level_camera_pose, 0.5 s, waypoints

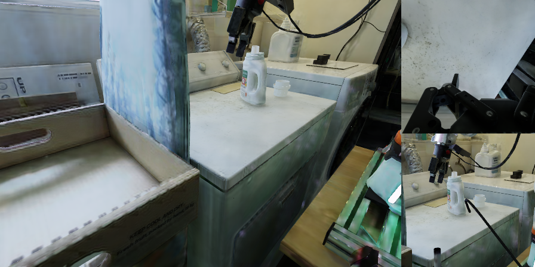R 99 59 614, -26 96 -9, -45 -20 -87, 88. Camera 258, 0 46 89, 100 0 0
R525515403474596491455480413088

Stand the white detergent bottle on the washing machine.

R546501441492600495496494400088
